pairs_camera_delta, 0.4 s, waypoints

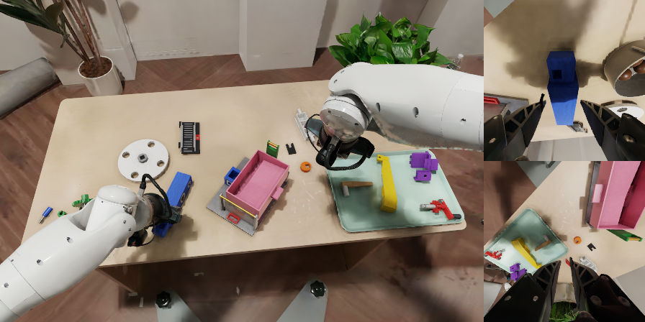R 215 -27 739, 15 31 94, -84 -46 28, 15. L -198 119 832, 16 7 99, -95 -26 17, 59. Camera 816, 0 -53 -85

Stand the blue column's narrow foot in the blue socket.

R: rotation rx=+0.0 ry=+0.1 rz=+0.1 grip=+1 | L: position x=+5 y=+2 z=+34 rotation rx=+0.0 ry=-0.2 rz=+0.1 grip=+1
